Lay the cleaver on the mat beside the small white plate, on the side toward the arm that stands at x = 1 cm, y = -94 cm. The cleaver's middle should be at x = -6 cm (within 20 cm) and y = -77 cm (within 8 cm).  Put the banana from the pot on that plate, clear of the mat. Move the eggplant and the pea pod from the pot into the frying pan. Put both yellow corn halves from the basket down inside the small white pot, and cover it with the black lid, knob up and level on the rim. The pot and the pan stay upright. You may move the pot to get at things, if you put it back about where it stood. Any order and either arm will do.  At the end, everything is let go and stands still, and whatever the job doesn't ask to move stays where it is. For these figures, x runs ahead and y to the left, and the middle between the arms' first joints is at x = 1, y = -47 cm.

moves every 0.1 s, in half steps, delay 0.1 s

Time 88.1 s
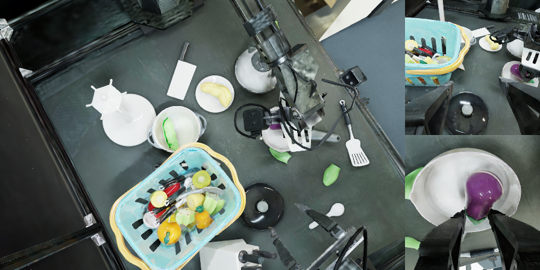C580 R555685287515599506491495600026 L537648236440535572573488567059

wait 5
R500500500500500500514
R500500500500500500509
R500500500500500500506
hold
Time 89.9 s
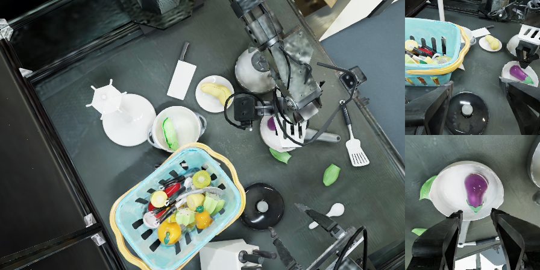C580 R546672287512599503504497600035 L537648236440535572573488567059

R433480491493528508500
R424482494493534508500
R439482494494528506500
R432482490494530506500
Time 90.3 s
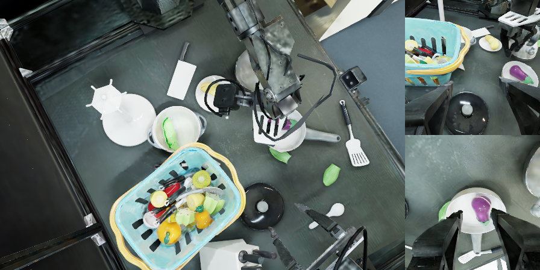C580 R535670286508600498522500598035 L537648236440535572573488567059

R423484492493534508500
R440486492494526506500
R435486492494530506500
R424488494495536509500
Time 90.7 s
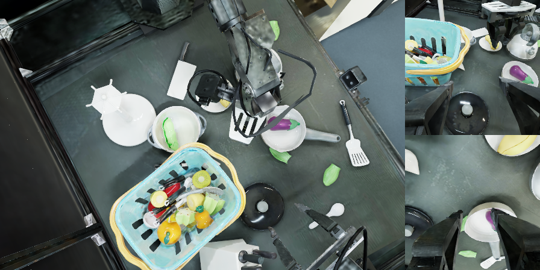C580 R524668285503600495539503592035 L537648236440535572573488567059

R442488496494526506500
R434488493495528509500
R427488494495536509500
R414488495494542510500
